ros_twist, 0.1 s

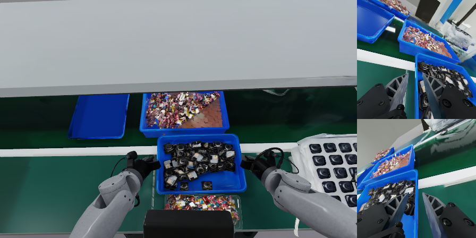R 444 -219 78, 77 29 -57, 4 -91 -41, 29. L 433 137 82, 78 -25 -57, 2 -91 41, 30. Camera -17 1 939, 59 4 -80, 2 -100 -3

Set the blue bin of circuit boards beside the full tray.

right_twist: {linear: {x: 0.124, y: 0.033, z: 0.024}, angular: {x: -0.13, y: -0.02, z: 0.04}}
right_gripper: {position: 0.029}
left_twist: {linear: {x: 0.122, y: 0.044, z: 0.020}, angular: {x: 0.13, y: -0.02, z: 0.05}}
left_gripper: {position: 0.030}
